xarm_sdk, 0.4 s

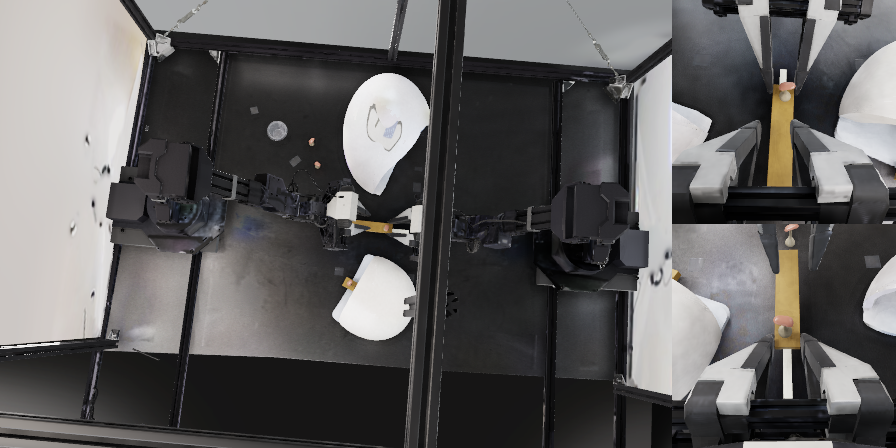R 3 -31 38, 2 80 -60, 100 0 2, 22. L 9 32 71, 1 -78 -63, -100 -2 1, 24. Camera -212 64 1488, 15 2 -99, 10 -100 -1
right.set_servo_cartesian([2.8, -31.1, 38.4, 177.8, -53.2, 91.7])
right.set_gripper_position(318)
left.set_servo_cartesian([9.1, 31.5, 71.2, 179.3, -51.0, -88.6])
left.set_gripper_position(336)

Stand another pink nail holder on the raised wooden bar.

right.set_servo_cartesian([2.8, -31.2, 38.4, 177.8, -53.2, 91.6])
right.set_gripper_position(0)
left.set_servo_cartesian([26.7, 98.3, 61.3, 179.6, -51.0, -85.5])
left.set_gripper_position(342)
